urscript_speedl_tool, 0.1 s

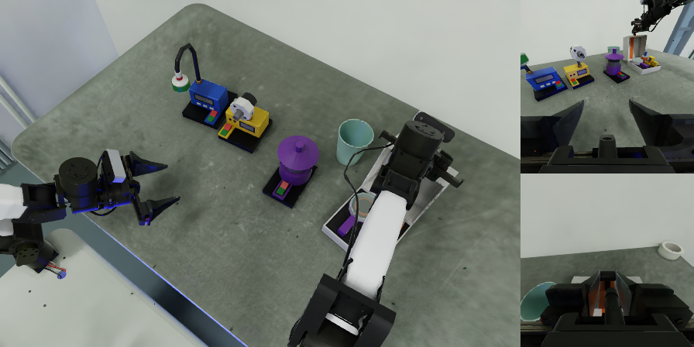R 348 636 426, 61 49 62, 71 0 -70, 26. L -197 711 386, 85 35 39, 41 0 -91, 83. Camera 821, 0 87 50, 100 0 0

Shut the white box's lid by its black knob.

speedl(in_tool([-0.057, 0.000, -0.166, -0.03, -0.24, -0.01]), a=5) # right
rq_move(212) # right
speedl(in_tool([0.000, 0.000, 0.000, 0.00, 0.00, 0.00]), a=5) # left
rq_move(13) # left
